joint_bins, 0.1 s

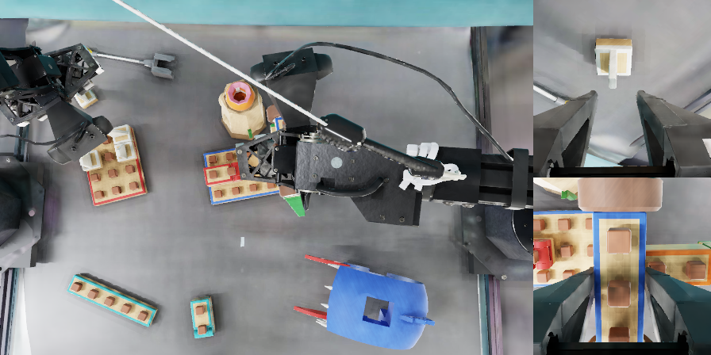R joints -7 11 3 -16 71 78, 98 -58 158, 27 4 -96, 17 -99 0, 31. L joints 42 -13 49 19 40 83, 209 317 80, 21 15 -97, -61 80 -1, 27. Camera -13 -23 721, 12 0 -99, 2 -100 0

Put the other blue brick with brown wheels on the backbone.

128 128 128 128 128 128 0 128 128 128 128 128 128 101
